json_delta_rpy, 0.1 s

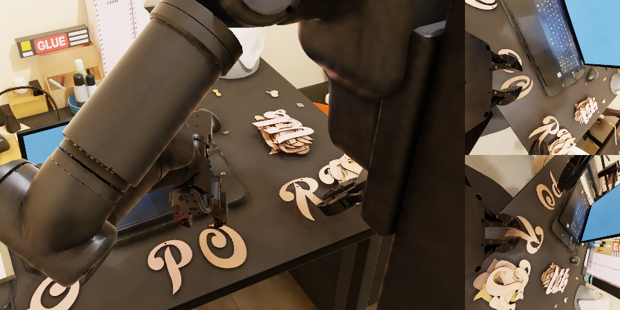R 198 -89 47, 56 38 -74, 57 -82 0, 20. L 242 168 77, 39 -23 -89, -48 -88 2, 41. Camera -487 483 838, 70 -37 -61, -46 -89 0

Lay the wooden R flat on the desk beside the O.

{"right": {"position": {"x": -0.7, "y": 14.1, "z": -1.4}, "rotation": {"roll": -0.1, "pitch": -0.2, "yaw": 0.6}, "grip": 0.00}, "left": {"position": {"x": 0.4, "y": 3.8, "z": 4.6}, "rotation": {"roll": -0.2, "pitch": -0.5, "yaw": -2.4}, "grip": 0.38}}
